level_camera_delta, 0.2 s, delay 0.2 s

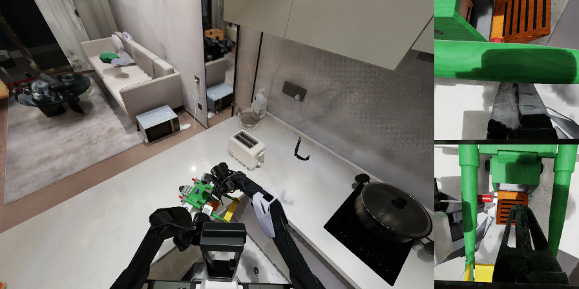R -24 816 453, -43 87 24, 47 -1 88, 0. L -49 936 398, 27 58 77, 91 11 -40, 0. Camera 966, 0 72 70, 100 0 0

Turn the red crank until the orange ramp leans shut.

R500500500 L479494511501499502500
